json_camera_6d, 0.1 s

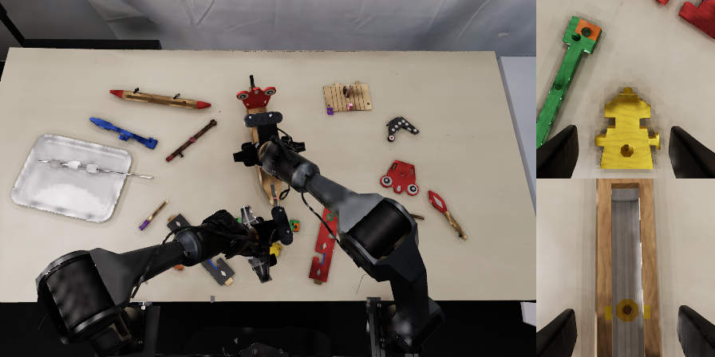R -6 -73 958, -10 -16 98, 98 -17 8, 68. L -3 153 880, 31 25 92, 29 89 -34, 58. Camera 933, 2 -34 -94
{"right": {"position": [-0.006, -0.073, 0.958], "rotation": [-0.154, -0.973, -0.174, 0.983, -0.170, 0.076], "gripper": 0.068}, "left": {"position": [-0.003, 0.153, 0.880], "rotation": [0.905, -0.373, -0.206, 0.291, 0.893, -0.343], "gripper": 0.058}}

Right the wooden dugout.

{"right": {"position": [-0.009, -0.081, 0.973], "rotation": [-0.150, -0.972, -0.183, 0.982, -0.168, 0.083], "gripper": 0.069}, "left": {"position": [-0.003, 0.153, 0.880], "rotation": [0.905, -0.373, -0.206, 0.290, 0.893, -0.343], "gripper": 0.057}}
